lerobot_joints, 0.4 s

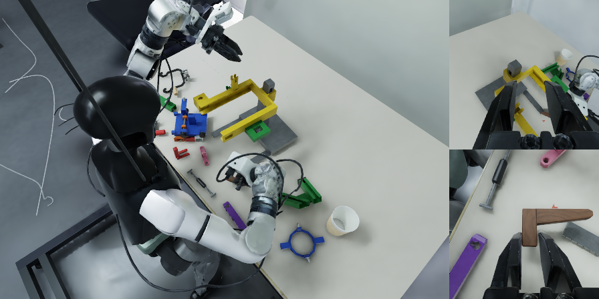R joints -51 -64 44 -5 19 9 76, 232 -104 51, -19 54 -82, 93 36 2, 16. L joints -114 47 -27 35 -37 87 -54, 368 61 345, 48 -72 -50, -74 -64 21, 30. Camera -35 -357 824, 34 40 -85, 76 -65 0
{"right_j1.pos": -51.2, "right_j2.pos": -63.8, "right_j3.pos": 44.3, "right_j4.pos": -5.3, "right_j5.pos": 19.5, "right_j6.pos": 9.2, "right_j7.pos": 76.0, "right_grip.pos": 19, "left_j1.pos": -113.8, "left_j2.pos": 47.5, "left_j3.pos": -26.7, "left_j4.pos": 35.1, "left_j5.pos": -36.7, "left_j6.pos": 87.0, "left_j7.pos": -54.4, "left_grip.pos": 36}

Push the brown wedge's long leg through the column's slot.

{"right_j1.pos": -56.7, "right_j2.pos": -67.3, "right_j3.pos": 43.8, "right_j4.pos": 2.0, "right_j5.pos": 16.5, "right_j6.pos": 1.5, "right_j7.pos": 82.5, "right_grip.pos": 0, "left_j1.pos": -113.8, "left_j2.pos": 47.4, "left_j3.pos": -26.2, "left_j4.pos": 36.3, "left_j5.pos": -36.3, "left_j6.pos": 86.6, "left_j7.pos": -54.5, "left_grip.pos": 37}
